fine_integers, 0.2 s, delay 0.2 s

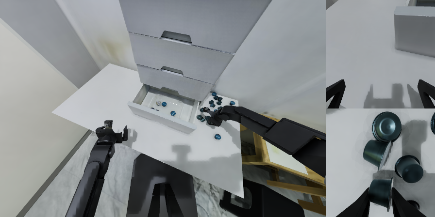R 471 -341 38, 6 7 -100, 79 -61 0, 28. L 393 275 141, 84 9 -54, 1 -99 -15, 99. Base. Camera 214 24 655, 51 -3 -86, 0 -100 3
47100,-34102,3781,-27828,-13663,-1267,2819,39285,27549,14144,-26385,924,-14331,9920,0,0,0

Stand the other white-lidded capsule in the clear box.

43664,-33289,5008,-26319,-16363,-1454,2418,39289,27546,14135,-26379,939,-14333,9920,0,0,-2
